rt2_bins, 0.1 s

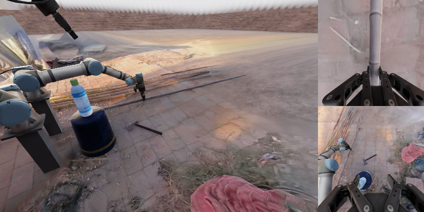R 368 -250 790, 48 2 -88, 4 -100 -1, 88. L 891 223 83, 7 -1 -100, 18 98 0, 27. Camera 353 -1073 848, 43 74 -52, 86 -50 0

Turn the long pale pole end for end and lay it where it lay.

0 128 128 128 128 128 128 0 128 128 128 128 128 128 237
